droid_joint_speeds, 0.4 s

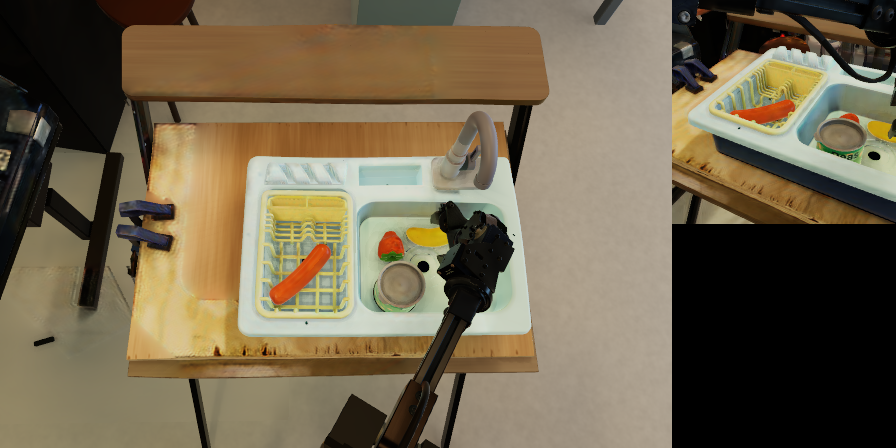R joints -30 18 -3 20 58 37, 382 -172 59, 35 7 -93, 91 22 36, 45. Camera 145 3 766, 34 -3 -94, 0 -100 4

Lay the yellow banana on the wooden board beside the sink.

[0.00, 0.01, -0.04, 0.00, 0.03, 0.01, 0.10]
